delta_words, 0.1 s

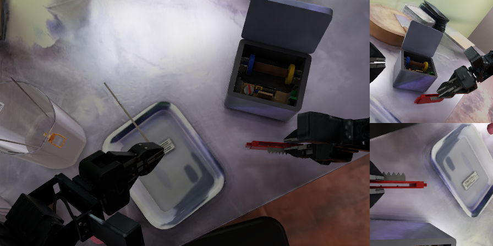R 220 903 133, -53 85 3, 7 1 100, 12. L -54 736 97, 70 47 54, 7 71 -70, 2. Camera 1006, 0 98 19, 100 0 0

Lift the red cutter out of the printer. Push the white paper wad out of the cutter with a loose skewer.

R right 10 down 13 near 4 cw 2 close 12 L right 11 down 29 near 9 tipaway 3 cw 2 tipleft 5 close 2
